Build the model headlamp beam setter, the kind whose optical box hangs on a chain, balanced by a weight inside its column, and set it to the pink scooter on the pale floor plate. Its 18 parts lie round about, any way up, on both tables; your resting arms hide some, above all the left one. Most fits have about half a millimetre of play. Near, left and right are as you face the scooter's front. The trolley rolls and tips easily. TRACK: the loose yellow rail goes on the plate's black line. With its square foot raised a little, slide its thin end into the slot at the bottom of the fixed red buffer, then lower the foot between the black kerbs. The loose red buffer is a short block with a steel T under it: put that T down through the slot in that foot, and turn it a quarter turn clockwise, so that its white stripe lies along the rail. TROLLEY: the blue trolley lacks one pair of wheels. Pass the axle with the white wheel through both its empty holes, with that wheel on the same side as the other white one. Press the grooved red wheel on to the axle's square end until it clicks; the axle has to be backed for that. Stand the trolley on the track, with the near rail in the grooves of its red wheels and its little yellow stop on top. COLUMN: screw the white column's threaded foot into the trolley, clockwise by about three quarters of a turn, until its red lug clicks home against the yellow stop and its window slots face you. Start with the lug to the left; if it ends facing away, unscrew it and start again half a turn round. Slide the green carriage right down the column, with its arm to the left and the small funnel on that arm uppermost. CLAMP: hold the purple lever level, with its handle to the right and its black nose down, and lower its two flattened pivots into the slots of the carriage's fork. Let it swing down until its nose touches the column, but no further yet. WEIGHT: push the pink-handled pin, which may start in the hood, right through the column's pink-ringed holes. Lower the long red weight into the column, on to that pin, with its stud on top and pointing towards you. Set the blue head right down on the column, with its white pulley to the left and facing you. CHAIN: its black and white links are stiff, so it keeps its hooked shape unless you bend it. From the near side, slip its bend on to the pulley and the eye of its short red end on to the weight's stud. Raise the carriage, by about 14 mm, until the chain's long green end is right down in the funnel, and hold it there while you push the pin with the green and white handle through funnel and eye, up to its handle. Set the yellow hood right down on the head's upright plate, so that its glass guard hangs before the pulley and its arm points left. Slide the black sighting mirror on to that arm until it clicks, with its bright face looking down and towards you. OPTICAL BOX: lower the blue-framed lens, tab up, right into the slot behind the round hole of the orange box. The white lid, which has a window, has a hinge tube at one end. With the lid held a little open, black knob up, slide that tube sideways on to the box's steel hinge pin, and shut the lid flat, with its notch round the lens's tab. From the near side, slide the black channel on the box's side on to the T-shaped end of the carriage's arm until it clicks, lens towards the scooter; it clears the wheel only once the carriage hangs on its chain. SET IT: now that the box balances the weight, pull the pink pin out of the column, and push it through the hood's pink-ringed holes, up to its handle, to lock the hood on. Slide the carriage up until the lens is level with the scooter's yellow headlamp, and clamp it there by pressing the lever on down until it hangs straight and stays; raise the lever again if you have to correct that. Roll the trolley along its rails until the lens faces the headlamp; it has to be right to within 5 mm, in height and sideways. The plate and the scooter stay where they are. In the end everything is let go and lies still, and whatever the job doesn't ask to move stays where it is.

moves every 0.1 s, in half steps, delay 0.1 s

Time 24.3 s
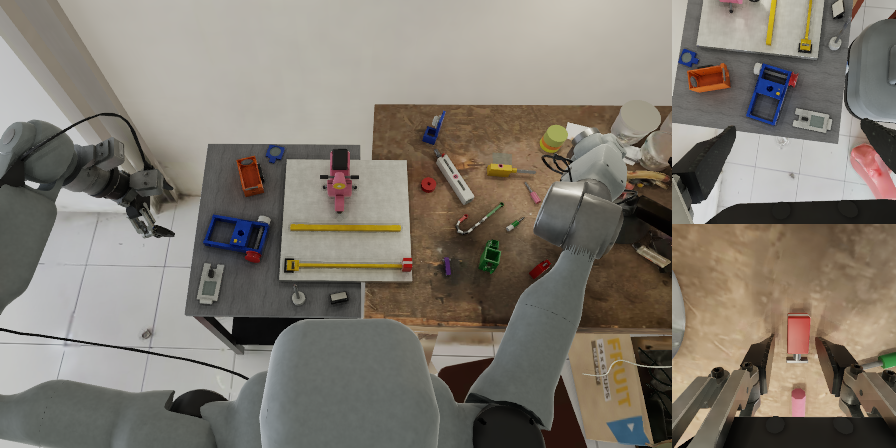C566 R639804389500600499405499469039e594677330 L417734362539592507516500401101e365675269

R497502501
R497502501
R497502501
R497502501
R496502500
R496502500
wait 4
R499502502500500500460
R499502502500500500460
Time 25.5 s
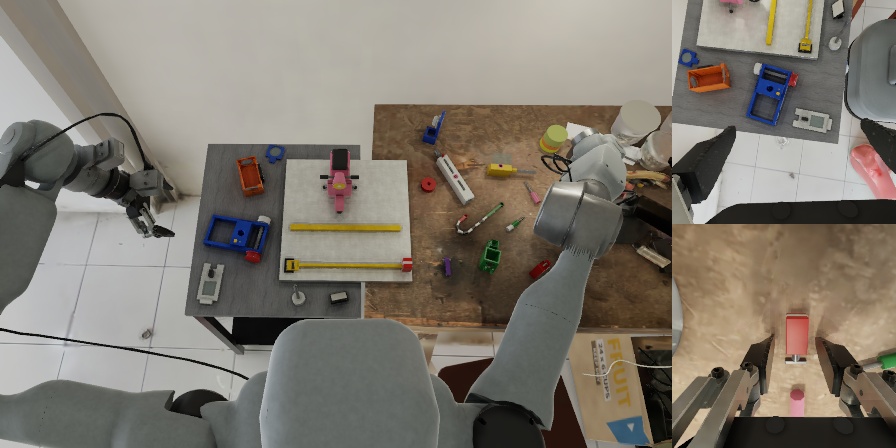C566 R639804389499600499405499469029e594677330 L417734362539592507516500401101e365675269

R499502502498500499471
R500502500498500499483
R498502499500500500483
R500502496500500500483
